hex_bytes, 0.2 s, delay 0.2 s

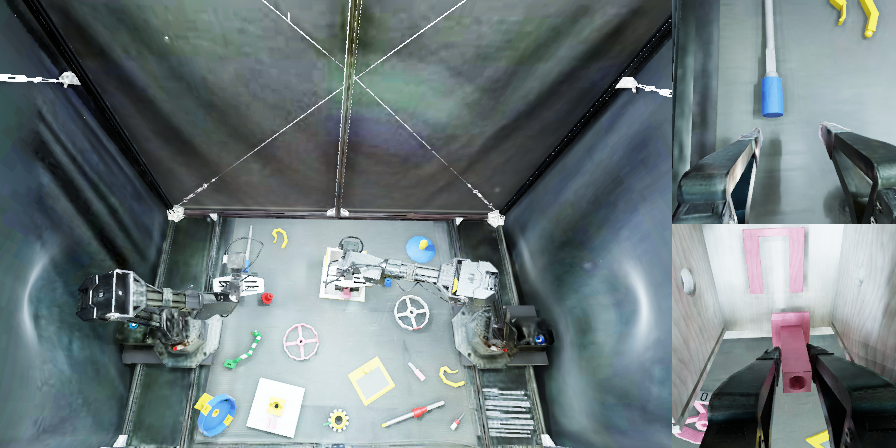R 74 1165 363, 1 100 -1, 100 -1 -9, 18. L -255 1175 412, 2 74 67, 100 -3 0, 45. Camera 1236, 3 89 46, 100 -3 0

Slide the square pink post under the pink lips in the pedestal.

7FD804800800800800E8C800800800800800800452
